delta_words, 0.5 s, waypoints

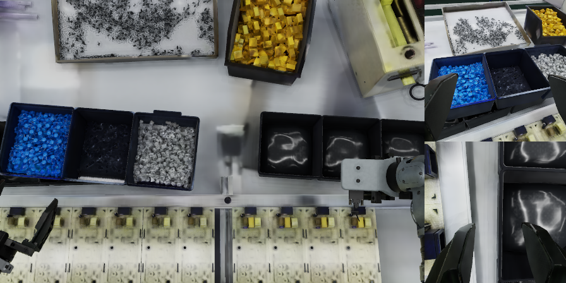R 247 806 133, -37 92 11, 7 -9 99, 39. L -283 659 85, 34 26 90, 94 -4 -34, 82. Camera 886, -1 97 25, 100 1 0

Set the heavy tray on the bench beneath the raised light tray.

R right 1 down 29 away 4 tipaway 0 close 19 L away 1 tipaway 0
